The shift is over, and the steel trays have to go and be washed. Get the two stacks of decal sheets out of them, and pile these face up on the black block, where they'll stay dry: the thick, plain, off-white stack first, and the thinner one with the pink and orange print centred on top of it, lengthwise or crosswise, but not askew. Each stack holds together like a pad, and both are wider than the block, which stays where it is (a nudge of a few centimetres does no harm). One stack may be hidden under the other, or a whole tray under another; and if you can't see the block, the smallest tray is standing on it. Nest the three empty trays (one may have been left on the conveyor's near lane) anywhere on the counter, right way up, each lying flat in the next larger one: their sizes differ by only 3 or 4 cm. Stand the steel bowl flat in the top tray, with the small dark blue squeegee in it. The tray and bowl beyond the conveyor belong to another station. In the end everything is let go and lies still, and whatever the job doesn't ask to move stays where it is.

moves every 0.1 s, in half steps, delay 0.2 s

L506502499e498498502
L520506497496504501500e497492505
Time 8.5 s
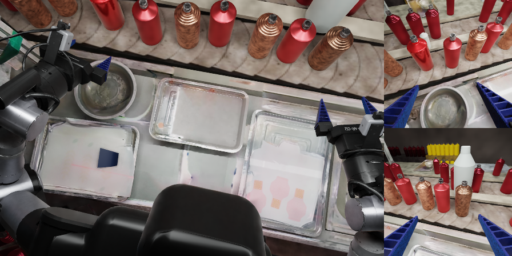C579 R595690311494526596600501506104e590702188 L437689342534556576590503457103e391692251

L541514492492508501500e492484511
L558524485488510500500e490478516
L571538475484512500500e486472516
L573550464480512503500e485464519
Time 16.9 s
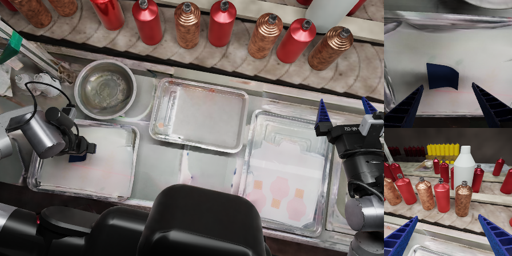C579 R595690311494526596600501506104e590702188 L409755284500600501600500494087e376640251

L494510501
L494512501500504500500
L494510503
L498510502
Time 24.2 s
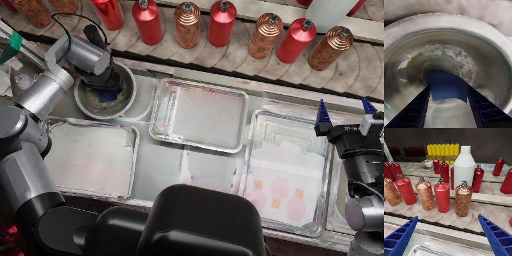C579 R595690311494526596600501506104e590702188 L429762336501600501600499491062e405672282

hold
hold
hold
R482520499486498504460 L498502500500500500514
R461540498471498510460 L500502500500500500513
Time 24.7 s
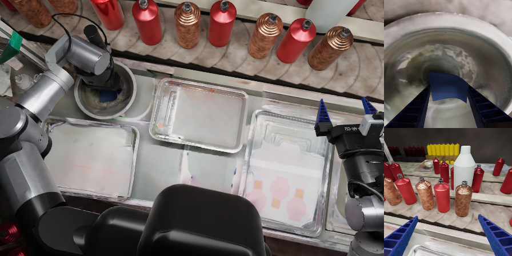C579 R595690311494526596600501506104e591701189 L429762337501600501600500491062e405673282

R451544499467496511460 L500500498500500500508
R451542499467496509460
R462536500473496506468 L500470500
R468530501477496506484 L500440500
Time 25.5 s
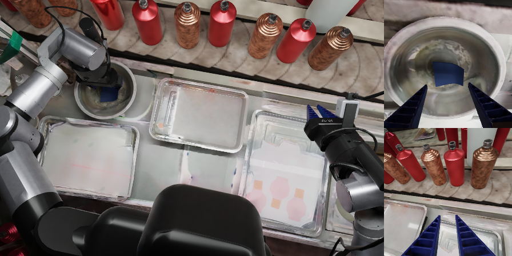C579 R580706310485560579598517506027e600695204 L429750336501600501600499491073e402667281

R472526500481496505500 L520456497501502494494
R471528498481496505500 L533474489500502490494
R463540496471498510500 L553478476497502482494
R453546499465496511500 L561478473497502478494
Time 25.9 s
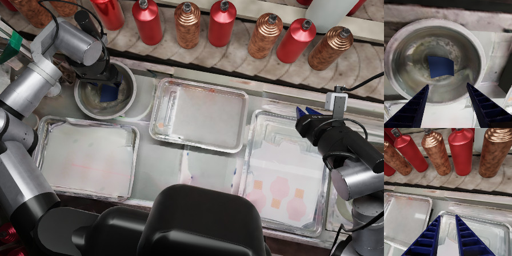C579 R573713309480572567597524504027e601693213 L436742334508600499599492489065e400664281

R455546499465496511500 L561482473497504480494
R455544497467496511500 L562486470497504480494
R455546497465498511500e502474554 L564490470497504478494
R453546497465498511500e502468554 L562498470497504478494
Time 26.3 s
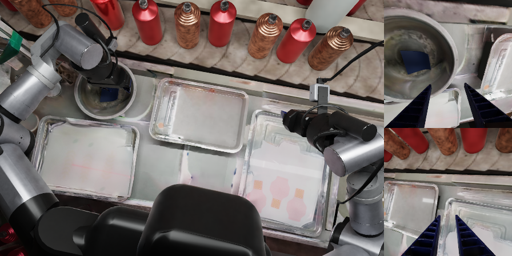C579 R564723309472584547595533499027e600690225 L449739328524597497596476487057e398666279

R459546498467496509500 L563502472497502478494
R475528498481498505500 L538502482498502488494
R478522499483500505500 L532502483498502490494
R473526498479498507500e497480533 L540502482498502486494
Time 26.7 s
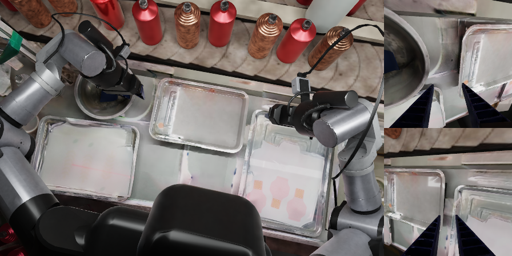C579 R557730308466589531593537494027e599687234 L458739323534594495593466486049e397668278

R471528498481498507500e499476531 L539504480498502486494
R490518500488500502500 L523502488499502492494
R486514498488500504500 L509500495499500496494
R484514498488498504500 L504498499500500498494
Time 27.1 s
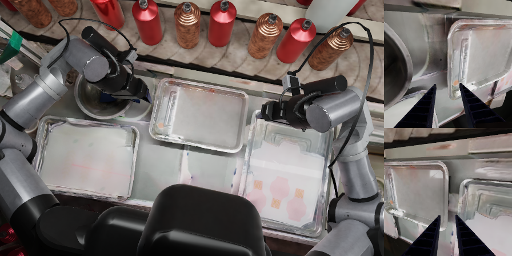C579 R553734308463591519591540490027e597684239 L465740321541591493590458485041e397670277

R486514498488498504500e499484518 L502498498500500500494
R490512500490500503500e502480514 L500498498500500500494
R496512501494500501500 L500500500500500500494
R492508499494500501500 L500500500500500500494
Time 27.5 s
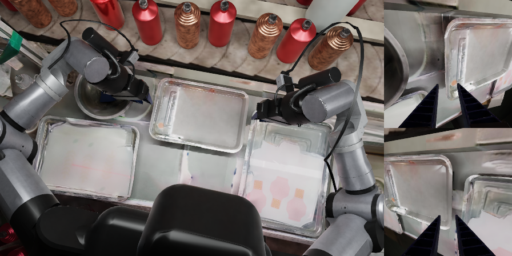C579 R550737307460591512590541488027e596683243 L465740320542591493589458485032e397670277

R490508500494500503500
R490508500492500503500
R493508497494500501500e502486510
R496502499e507486505
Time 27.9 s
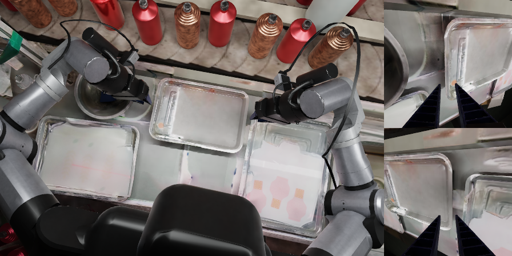C579 R548739307458591508589542486027e595682245 L465740320542591493589458485027e397670277

hold
hold
hold
R494522503 L510520500
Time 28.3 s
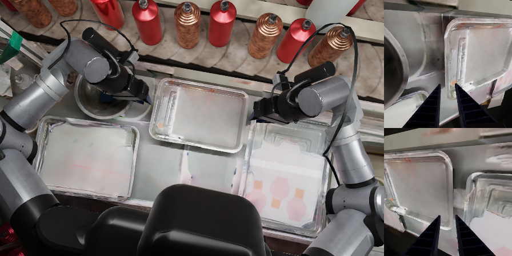C579 R548739307459591507590542485027e595681246 L465740320542591493589458485027e398671277

R491540505 L518536501
R490544503 L518540497
R496524501 L508524499
R496518501 L506520499
R494520501 L506522501
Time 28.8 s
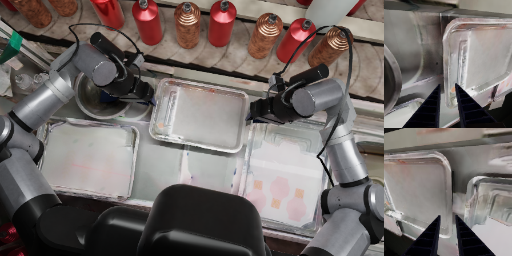C579 R546746308459591507590542485027e593683246 L469746320542591493589457485027e400674278

R492522499 L506522497
R494518499 L504518499
R496516501 L504516499
R498514500 L502514500
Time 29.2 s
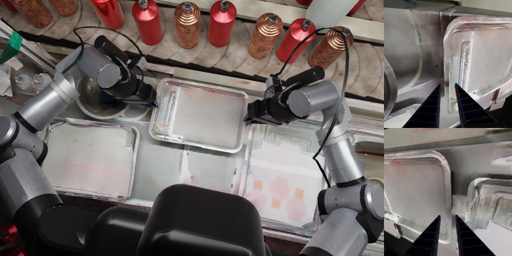C579 R545749308459591507590542485027e592685246 L470749320542591493589457485027e401675278

R496512499 L502512500
R496512499 L502512500
R496514501 L504514499
R498510500 L500510500
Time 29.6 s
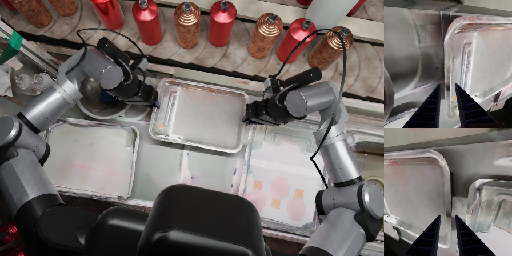C579 R544752309459591507590542485027e591685246 L471752320542591493589457485027e402677278

R500504498 L500504498
hold
hold
hold
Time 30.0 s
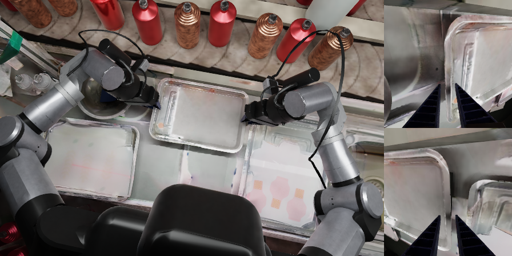C579 R544752308458591507590542485027e591686246 L471753320542590493589457485027e403677278

hold
R500500500500498500473 L498502500500498500473
R500500500500498500473 L498500500500500500473
R500500500500500500487 L498500500500500500488
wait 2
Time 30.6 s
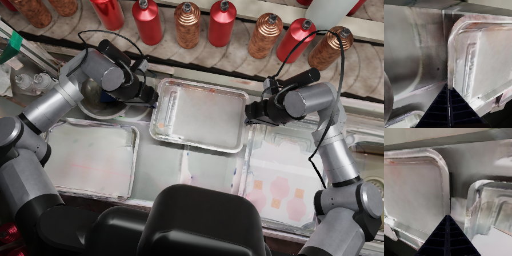C579 R544753308459591507590542486003e591686246 L471753320542591494589458485004e402677277

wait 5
R496482486 L500480488
R494464475 L496464474
R489472455 L493474455
R487490439 L491492441
R485500431 L490500433
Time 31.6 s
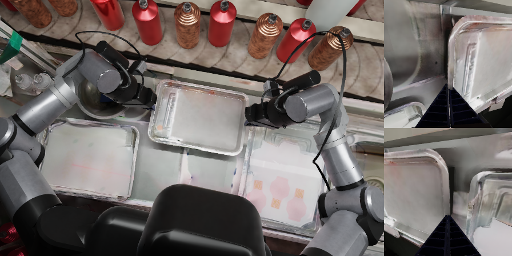C579 R543748304459591507590542485003e594686242 L470748315542591494590458486004e397675275

R486498433 L490498435
R486498433 L488500435
R486500433 L488500435
R486500435 L488500435
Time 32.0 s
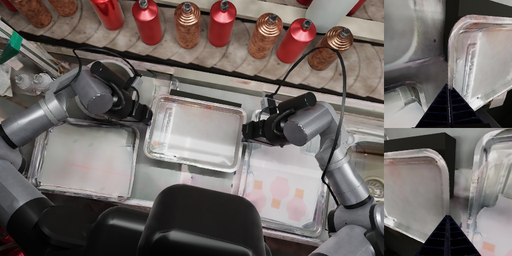C579 R540748288459591507590542485003e600688231 L466749299542591493590458486004e388671267

R486498433 L490498435
R486498433 L490498435
R486498433 L490500435
R486500433e506508448 L490500435
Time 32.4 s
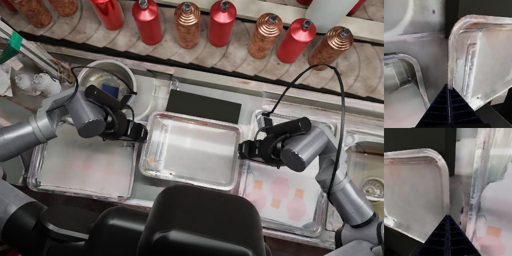C579 R537748276459591507590542485003e603688222 L464749287542591493590458486004e383667261

R486500435e504508449 L488500435
R486502437 L488502437
R487506439 L491506441
R488514447 L492514449
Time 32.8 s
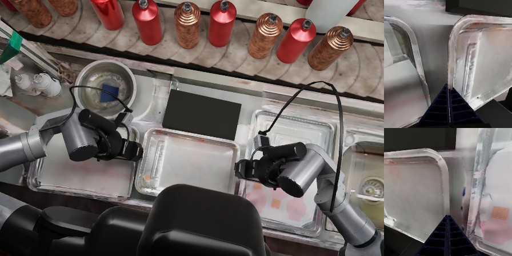C579 R534749261459591507590542486003e604689211 L461749273542591494590458486004e378661254

R489522453 L493522453
R493532467 L497532466
R497538478 L499536478
R498532488 L500530488
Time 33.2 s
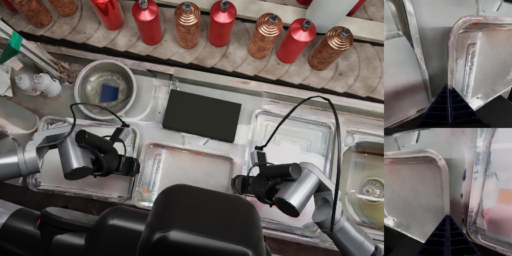C579 R532753254459591507590542486003e604689205 L459753265542591494590458485004e376660251

R499526494 L501526494
R500522498 L502522500
R500520500 L502520500
R500518500 L502516502
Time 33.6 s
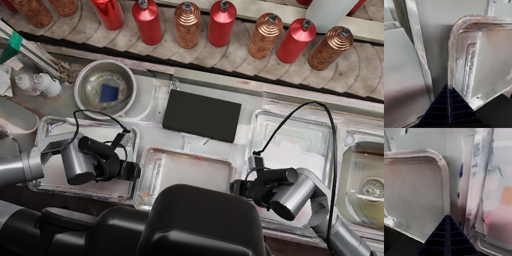C579 R532759252459591507590542486003e603691202 L459759264542591493590458486004e376664249

R498514500 L502514500
R498512500 L502512500
R500512500 L502512500
R500512500 L502512502
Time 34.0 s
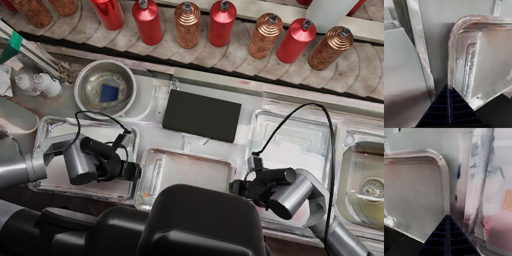C579 R532762252459591507590542486003e602692201 L459762264542591493590458486004e377667249

R500512500 L502510500
R498506500 L502506500
hold
hold
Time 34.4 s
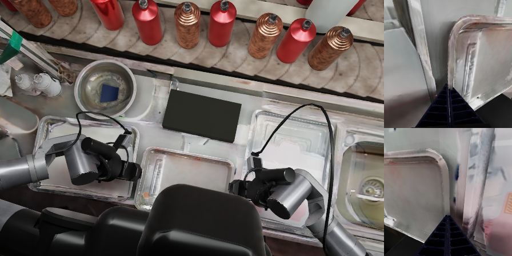C579 R532763252459591507590542486003e602692201 L459764264542591493590458486004e377668249

hold
R500502498500502500514 L502500500500502500514
R500502498500502500511 L502502500500502500511
R500502500500500500507 L502502500500502500506
R502504502
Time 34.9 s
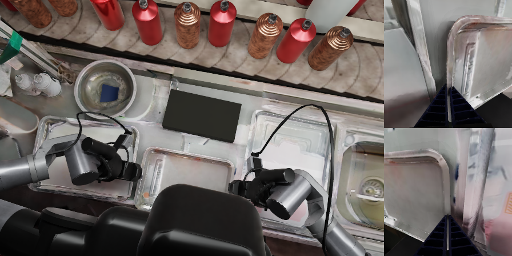C579 R532763252458591507589542485013e602692201 L460764264542591493589458485014e377668249

R514474500 L484474502
R528444498 L472444504
R517424504498506500540 L459426510498490502540
R497416507496510501540 L449422510494482503540
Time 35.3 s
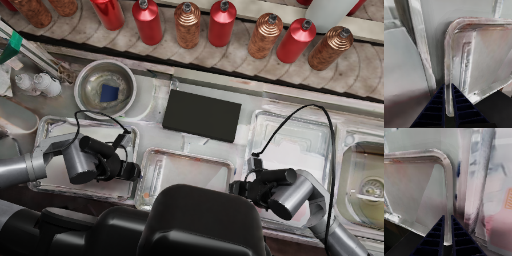C579 R534756251458590507589543484020e604690203 L456756265542590493590457487020e376657249

R478406514494514501539 L441428513493476505538
R468402517492518499520 L434434516491472507518
R461420520494516501508 L433454514491472507507
R460438518494516501500 L435474514491474507500
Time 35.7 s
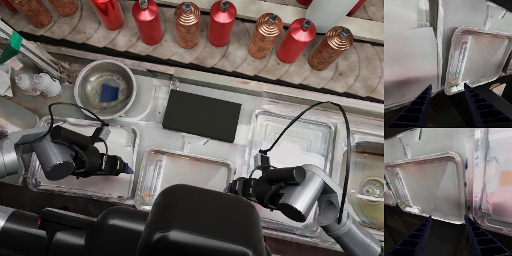C579 R529739252457590505586542471064e606687209 L446743267542591495591459504064e377635249

R474462512494512501500 L453488507493480505500
R466470513494514501500 L450492514493478505500
R452470515488524502500e480494570 L437492514491472505500
R442476519488526502500e477492574 L426496519489468508500
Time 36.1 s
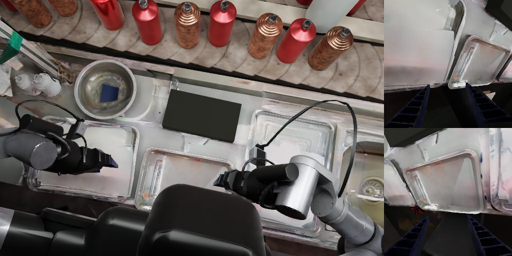C579 R521729255457590505581541458065e602688223 L436738269540592496590462522065e382619248

R443486521488526502500 L427498515489468506500
R441496521486526502500 L430500517491468505500
R441500521484528502500 L428502517489466508500
R440502519484528502500e461500550 L429500515489468506500
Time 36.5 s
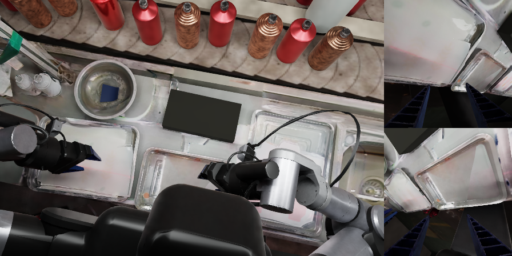C579 R508725259455589505569538439065e595689236 L422738273537593498583468546065e383616246

R440502519486528502500e463494550 L429500515489468506500
R439502522486528502500 L428500517489468506500
R436502520486528502500 L430500517489468506500
R441504521486528502500 L429500515489468506500
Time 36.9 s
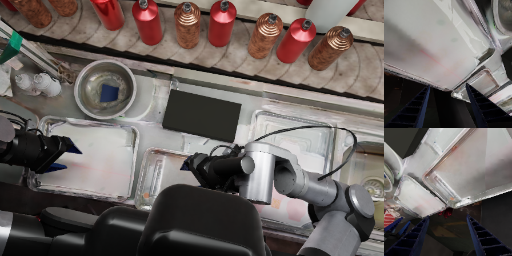C579 R494725262454588505553532421065e586691245 L408738276534594499570475567065e383616245

R440504519484528502500e455498533 L431500515489468506500
R441504521484530502500e455494533 L431502513489468506500
R439504524486528502500 L431504513489468506500
R442508519486526502500 L433510512489468506500
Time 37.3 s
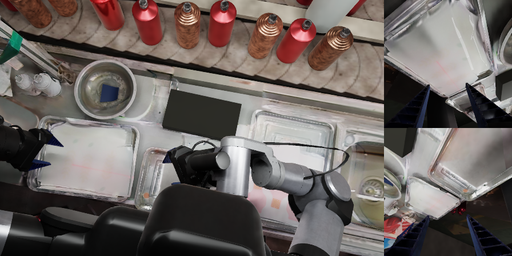C579 R479725267452588505531522407065e573694252 L393738280531595499550485585065e381619246

R446514520486526502500 L437512514490470503500
R450524518488524502500 L441520513490474503500
R454530517488522500500e469502509 L441526511491474505500
R460538514488520500500e477500506 L449536510493476505500
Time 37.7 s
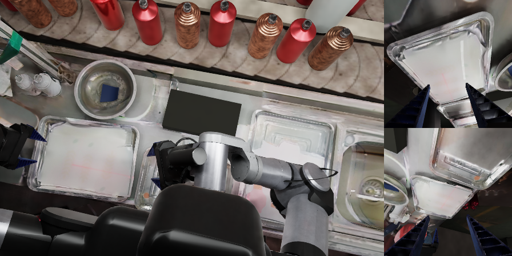C579 R468727270451587505515514402065e565695254 L382741282529596498533492594065e379625247

R466542517492520501500 L451542510492478503500
R469552511492518501500 L455548509492480503500
R473560508492514499500 L453550511493480505500
R479560509492512499500e489508496 L475526508496488503500
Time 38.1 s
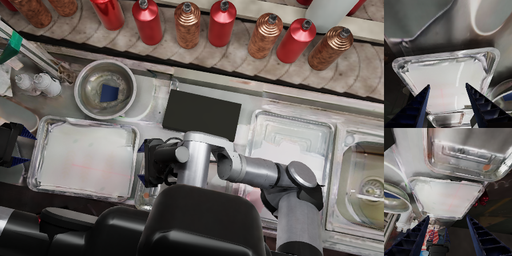C579 R460735272450586506501507400065e559697254 L372750284526596497517498599065e376635248

R485552508494510499500e496502499 L490504503
R491544509498508498500 L496496501
R495524507
R497522505498504498500
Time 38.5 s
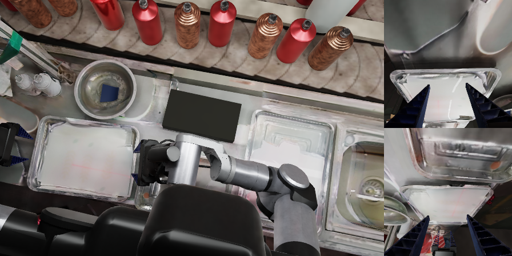C579 R455746273450586506494503400065e556699252 L369754285525597497512500599065e375642248

R495522507498506498500e502492510
R497524505498506498500e504488512
R501520506
R501518506498502498500
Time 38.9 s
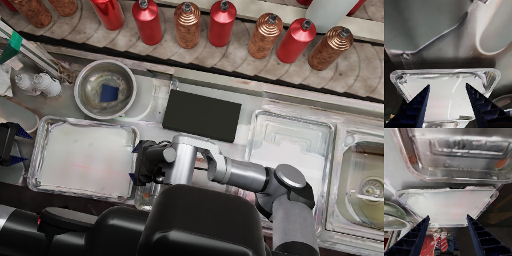C579 R453749273450586506491501400065e555699252 L369754285525597497512500599065e375641248

R501516508
R499514504500504500500
R498514502e503490510
R498514502498502500500e504484516
